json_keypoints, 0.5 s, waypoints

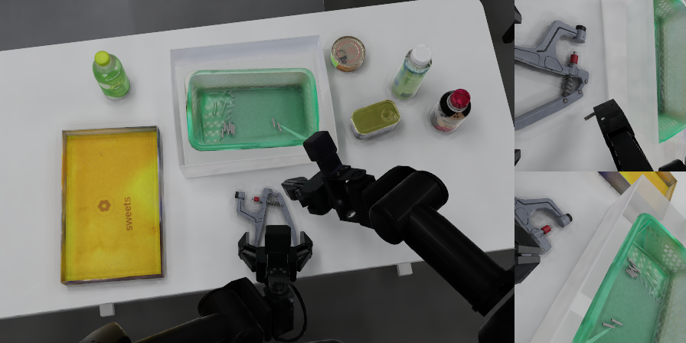R 474 -68 62, 32 59 -74, 62 -72 -31, 3. L 391 -29 25, 77 -5 -64, -6 -100 0, 105. Camera 144 24 1368, 27 -2 -96, -7 -100 0
{"right": {"points": [436.1, -139.0, 151.0, 466.9, -59.6, 65.7, 481.1, -76.1, 58.5]}, "left": {"points": [298.6, -24.0, 101.4, 386.8, -92.0, 24.4, 394.4, 33.1, 24.7]}}

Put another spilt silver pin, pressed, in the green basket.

{"right": {"points": [434.6, -95.1, 134.8, 471.2, -5.9, 62.8, 483.7, -19.5, 55.0]}, "left": {"points": [306.8, -25.7, 98.2, 394.2, -95.6, 21.7, 403.6, 30.2, 21.4]}}
